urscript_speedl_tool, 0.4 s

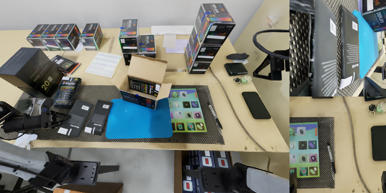R 360 260 223, 2 89 45, 100 0 -3, 98. L -382 515 192, 80 50 33, 56 -82 -12, 58. Camera 563, -3 86 51, 100 3 0

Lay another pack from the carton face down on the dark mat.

speedl(in_tool([0.000, 0.000, 0.000, 0.00, 0.00, 0.00]), a=5) # right
rq_move(0) # right
speedl(in_tool([0.014, -0.016, -0.030, 0.02, 0.01, 0.03]), a=5) # left
rq_move(104) # left
